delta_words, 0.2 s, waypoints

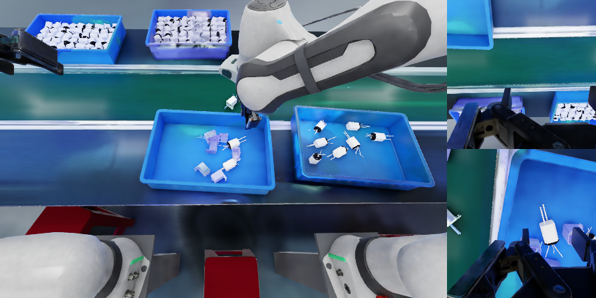R 86 527 381, 2 100 -1, 18 -2 -98, 53. L -351 269 305, -2 90 44, -100 -2 -2, 88. Camera 655, 2 89 46, 100 -2 0

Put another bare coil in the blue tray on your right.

R left 30 down 9 near 70 tipaway 1 ccw 14 tipleft 1 close 1 L open 1
